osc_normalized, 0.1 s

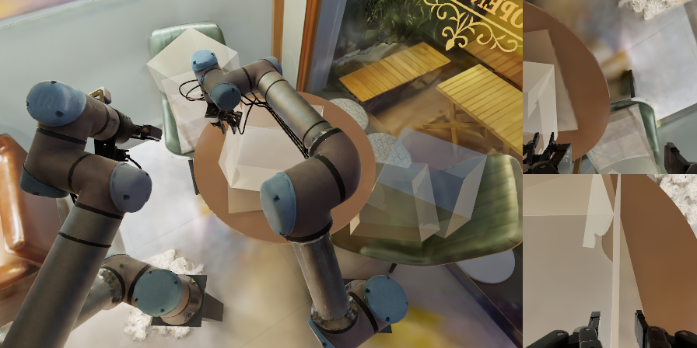R 577 165 199, -2 -12 -99, 13 98 -12, 36. L 371 362 417, 46 -1 -89, 2 100 0, 88. Camera -84 6 1015, 50 3 -87, 3 -100 -2

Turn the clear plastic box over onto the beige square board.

[0.000, 0.000, 0.000, 0.000, 0.000, 0.000, 0.17, 0.000, 0.000, 0.000, 0.000, 0.000, 0.000, -1.00]
